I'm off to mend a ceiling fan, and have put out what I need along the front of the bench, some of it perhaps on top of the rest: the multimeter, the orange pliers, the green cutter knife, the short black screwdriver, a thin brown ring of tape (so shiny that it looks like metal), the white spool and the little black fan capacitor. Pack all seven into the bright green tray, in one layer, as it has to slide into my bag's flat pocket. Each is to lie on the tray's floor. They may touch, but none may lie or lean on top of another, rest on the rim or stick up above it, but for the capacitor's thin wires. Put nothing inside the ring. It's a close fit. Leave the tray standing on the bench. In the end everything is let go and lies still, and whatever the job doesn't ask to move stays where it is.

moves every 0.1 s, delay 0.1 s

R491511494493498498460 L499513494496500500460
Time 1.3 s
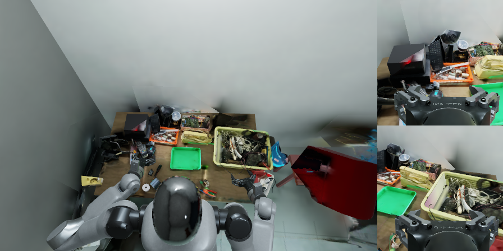C560 R579806349480556580597501523102e569767202 L438805379513557581599502483102e363760255

R482522487486496496460 L498525489492501501460
R482515490490495496466e529486503 L498523490493501501460e487483514
R481515490491495496485e558460504 L498521492494501501465e484478519
R478523486487495496495 L497524490493501502477
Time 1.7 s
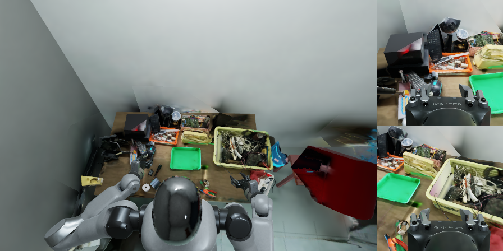C560 R574812346480567571597501526062e579762204 L438812376513564576598501482056e361758257

R476525483486494496500 L497525490493501501487
R476525482486493494500 L498525490493501501500e493490514
R475527481484493493500 L497528488491501502500e491488519
R480519485488493495500e555459562 L497519492494501502500
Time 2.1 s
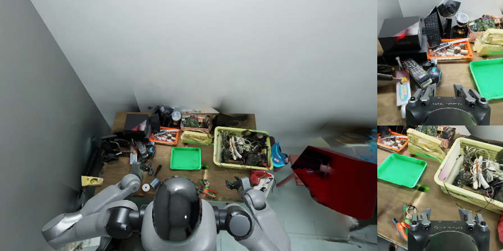C560 R566822341482581556595501530060e610741216 L437822371513572568598501480038e358754261

R483517487488493495500e542468571 L497518493493501501500
R482520486485494493500 L498522491491501501500
R481521487483492491500 L498523491490501502500e497498519
R484519489483492491500e503407683 L498523491490501502500e496495523
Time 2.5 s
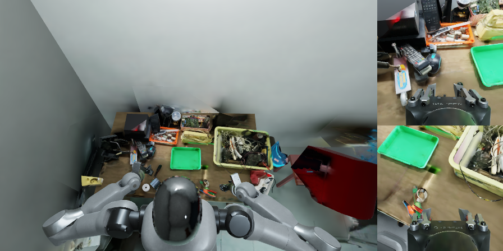C560 R557829335483591537593503537060e629726250 L436831367512580559598500479038e358754266

R496519490488486489500e483423646 L495519494490501503500
R491520489493479492500e473459601 L497519492489501502500
R488517489496478496500 L499516495490501502500e501503518
R490515491497480497500 L498516495490501502500e499499522
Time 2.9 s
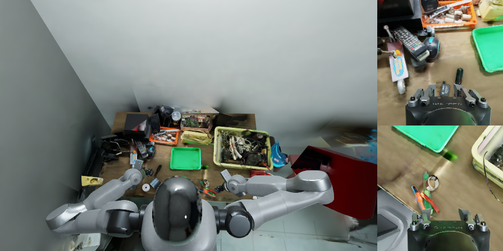C560 R552836331486597521584500555060e628703298 L436839363511588546597500477038e358755273

R491513493498480497500 L496513496490501503500
R492511494498480497500 L496513495490501502500
R493510495498480497500e473490539 L496511497491502502500e496482535
R493509497498481497500e471489538 L495510497491502503500
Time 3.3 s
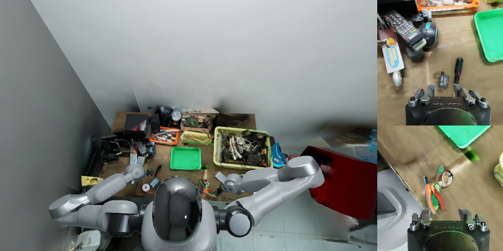C560 R548841328485598513565500576060e621701313 L436845361509594532597499475038e358753283

R497506497499488498500 L496506500494501502500
R498505497499490498500 L497505500498503501500
R498505496499488498500e479493522 L498506498499505501500
R497505498499486498500e475491525 L498506497499506501500
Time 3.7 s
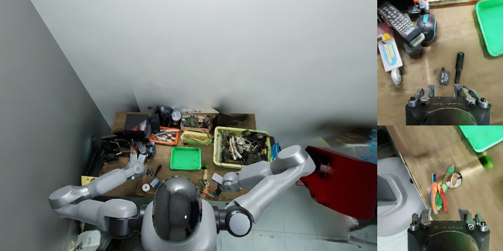C560 R546843327485599509549500587060e613698323 L435847360508596525596499472038e357748292

R499503499500492498500 L498503499500504501500
R499503500500492498500 L498504499500505501500
R497504497499487498500 L499505498500507500500e497485508
R497504499500487498500e475493519 L497504498500507500500
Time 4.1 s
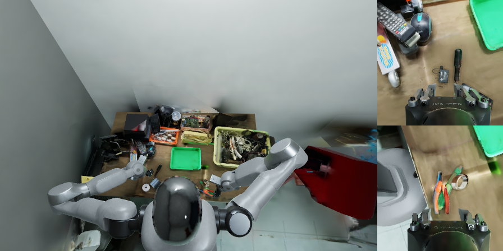C560 R545845326487599506535500594060e607696330 L435849359510597524593500464038e357744295

R499502500500493499500e483495513 L497502499500503500500
hold
hold
hold
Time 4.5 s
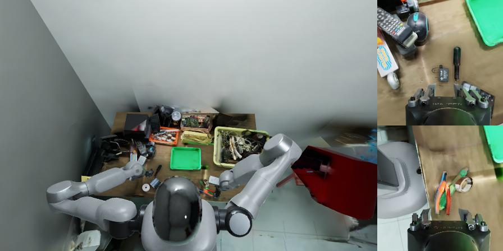C560 R544845326487599504527500596060e602695334 L435850359511597524592500460038e356741296

hold
L502511507
L505521513500501500500
L506525512
L503525509e509507519
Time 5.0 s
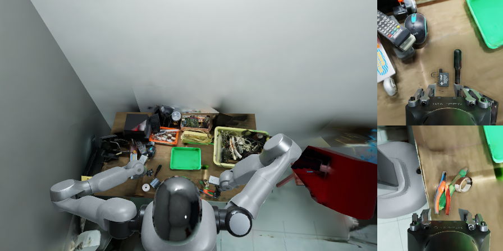C560 R545845326487599504527499596060e601695334 L436856363511596524591500459038e358744299

L502522506e507502519
L501518506
L501513504
L501509503
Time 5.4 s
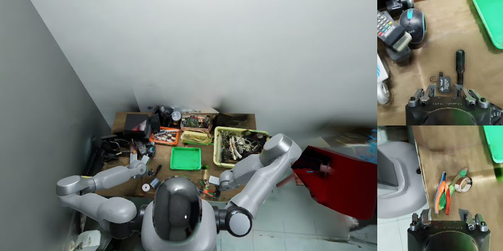C560 R545845326487599504527499596060e601694334 L437863364511597524591500460038e361746304

L501505501500500500471e502496508
L501503499500501500471e501495508
L501500500500501500480
L501500500500500500486
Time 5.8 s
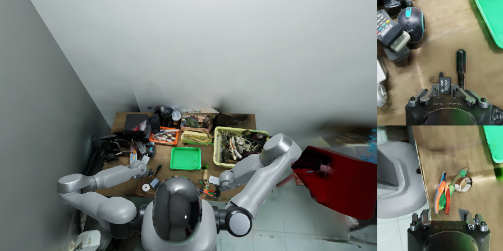C560 R545845326487599504527499596060e601694334 L437864365511597524591500459024e361746306

L501500501500500500486
L501500501500500500486
L501492501
L501484500
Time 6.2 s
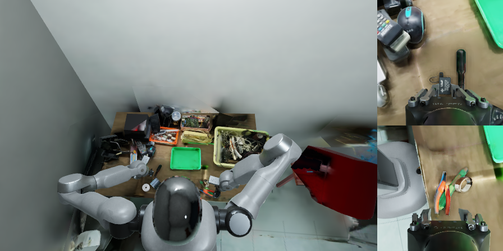C560 R545845326487599504527499596060e601694334 L437864365511597523591500459025e361745306

L501472501
L501466501e493479500
L502477502e496484502
L501493500
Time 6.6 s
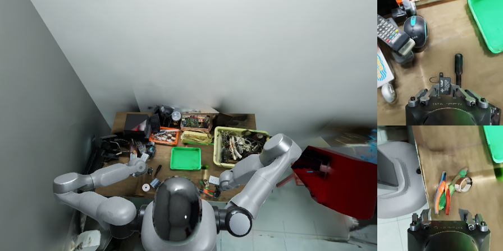C560 R545845326487599504527499596060e601694334 L437854365511597523591500459025e360741305

L500501497
hold
hold
L513497505500505500490
L526493511500511500490
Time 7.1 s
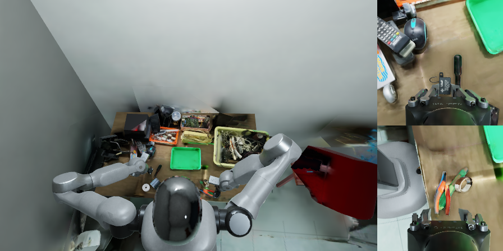C560 R545845326487599504527499596060e601694334 L438853365511597523591500458025e360739307

L524493512501509500490
L520494512501507501490
L526495512500510501490e516483538
L526493514500509500490e516482535
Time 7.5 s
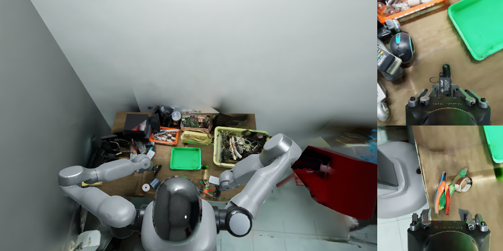C560 R545845326487599504527499596060e601694334 L448851369514597522585500447025e364739315

L523495515500510500490
L528498515500512500490
L519498512500508501490
L515501511500508501490e518484525
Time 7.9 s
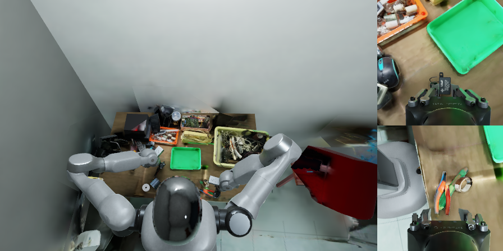C560 R545845326487599504527499596060e601694334 L460849374518596519576499435025e372733329

L520503511500511501490e522484527
L524503515501514500490
L521505513501514500490
L516506512500513501490e525486523
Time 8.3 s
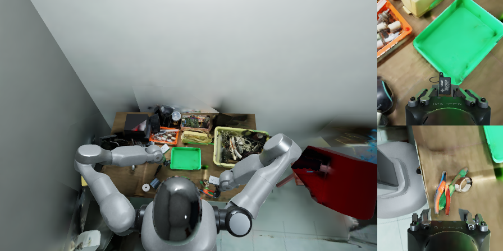C560 R545845326487599504527499596060e601694334 L469850377521596516563499423025e381728338

L517505511500513501490e529482525
L514505513501513501490
L512506510500513501490
L511505509500513501490e527484518
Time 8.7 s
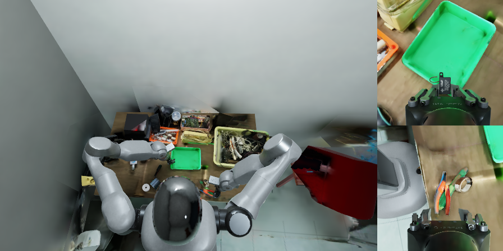C560 R545845326487599504527499596060e601694334 L476852380523597512547499412025e391723346

L511504510501513500490e530479518
L508504509501514501490
L506504507501512501490
L505502506501507500490
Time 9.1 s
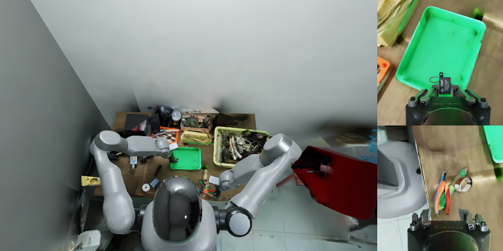C560 R545845326487599504527499596060e601694334 L482854383525597507527500404025e403717352

L504502505500507500490e522485509
L505502504500510500490e527482511
L503500507501509501490
L501502506500506501490
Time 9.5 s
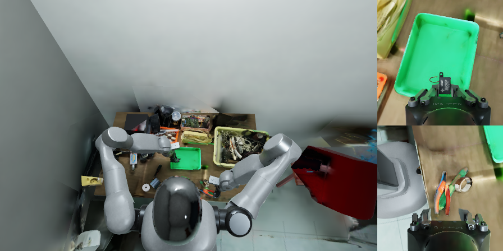C560 R545845326487599504527499596060e601694334 L484855383526596504517499401025e409713355

L505502505500505500490
L505501504
L501501501e508496502
Le507496502
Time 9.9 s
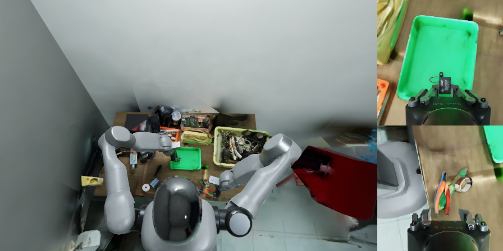C560 R545845326487599504527499596060e601694334 L485855385526596502512499401025e412713356

hold
hold
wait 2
R496511501 L503505501500498500490
R493523501500501499500 L505511500500495500490
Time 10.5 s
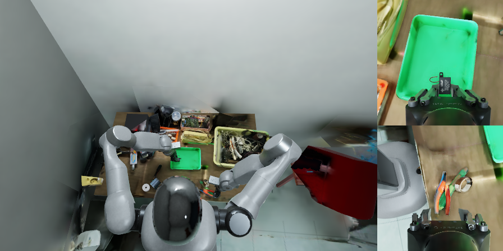C560 R544846326487599504527499596060e601696335 L485855385526596503512500401025e414713356

R493527500 L504516498500497501490
R494525500 L501518498
R496521501 L500515501
R496518500e489516510 L498513501
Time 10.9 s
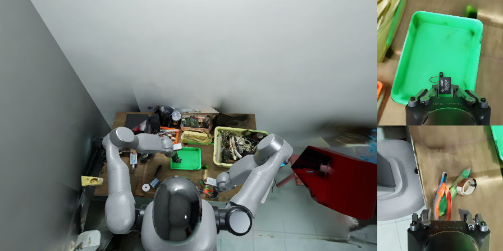C560 R542855327488599504527499596060e598705340 L486861385526597504515500401025e416717357

R497513500e490511508 L499507500
R499510500 L499503499
R500506499499500499460
R500502499500500499460
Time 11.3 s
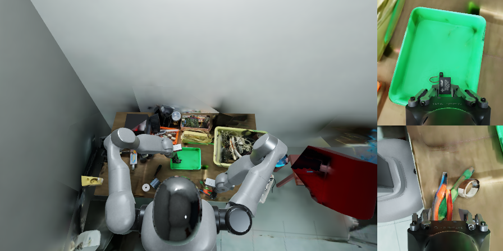C560 R542860327488599504527499596055e595709342 L486864385525597504515500401025e417719357

R499500500500500500469
R499500498500500500487
R499500498500500500488
R499500498499500500488
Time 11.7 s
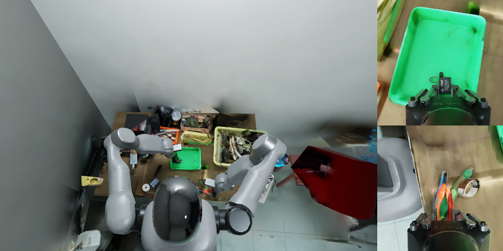C560 R542860327489599505527499596030e594709343 L486864385525597504515500401025e417719357

R499500498499500500488
R500492500
R500484501
R500487500
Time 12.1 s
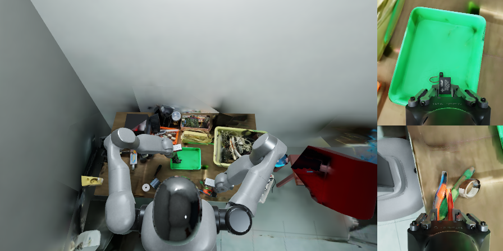C560 R541858327489599504527499596030e595707342 L486864385525597504515500401025e417719357

R501489499
R502489498
R501488500
R501490499
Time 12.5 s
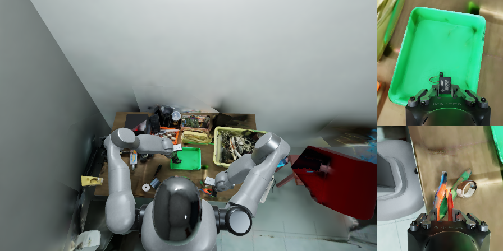C560 R541854327489599504527499596030e596703341 L486864385525597504515500401025e417719357

R501492499
R501493499
R501493499e496489500
R501493499e495489500
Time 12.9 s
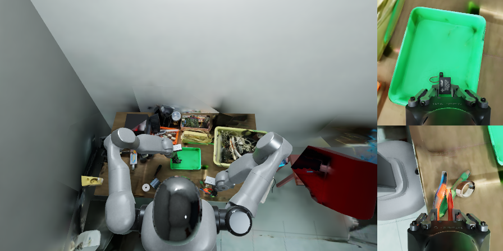C560 R541851327489599504527499596030e596700340 L486864385525597504515500401025e417719357

R501494499
R501496499
R500498499
hold
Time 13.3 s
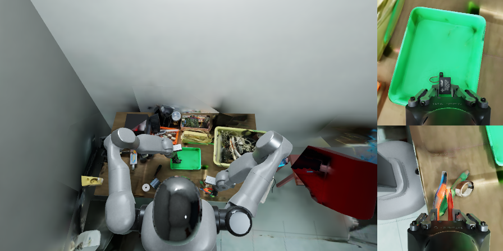C560 R541849327489599504527499596030e595698340 L486864385525597504515500401025e417719357

hold
L500500500500500500514
hold
hold
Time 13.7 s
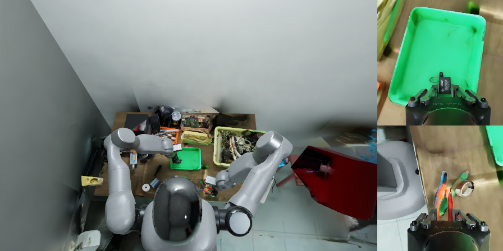C560 R541849327489599504527499596030e595698340 L486864385525597504515500401034e417719357

L500500500500500500494
L500500500500500500491
L500500500500500500493
hold
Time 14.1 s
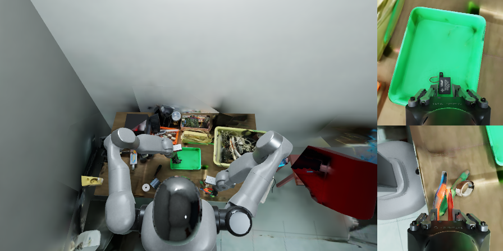C560 R541849327489599504527499596030e595698340 L486864385525597504515500401029e417719357

hold
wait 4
R491497511500498501490 L500491500
R481495523500496502490 L500482500
R485496524502497501490 L499484502
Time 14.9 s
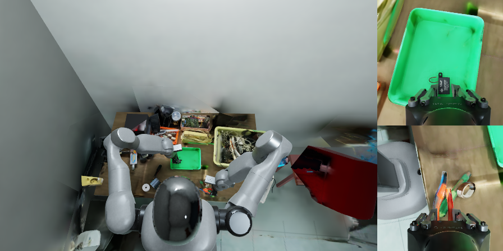C560 R539848328488599502526501597030e594697341 L486862384525597504515500401029e416717357

R485496524502497501490 L500482501
R481495525501496501490 L499477499
R475493535502496501490e477490509 L500471502
R485495523e481491507 L501482500
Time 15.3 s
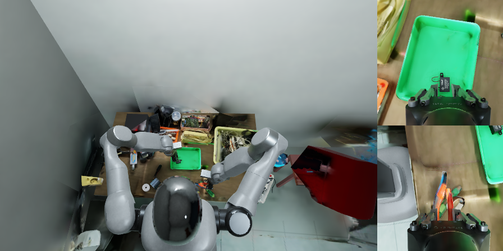C560 R531846338486599502520501598030e588694344 L486852385525597504515500401029e413711356

R484497524502497501490 L495485496500496499500
R480498525500497501490 L487482492500492500500e488479494
R478497530501497501490 L486480493500492500500e491475493
R478500530501496501490 L482490488500492500500
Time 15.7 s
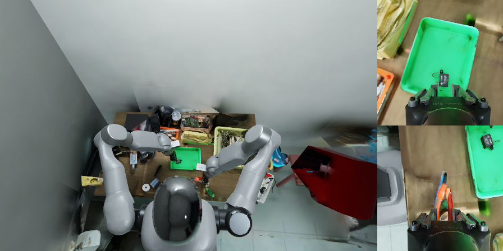C560 R525845346485599502517501599030e582692346 L483847384525597506522500402029e409705354

R477503530501495501490 L472500484499489500500
R483503524502496501490 L478502485499492500500
R483504523501496501490 L481501487499492500500e489492494
R480506524500495502490 L478502486500490500500e488492492
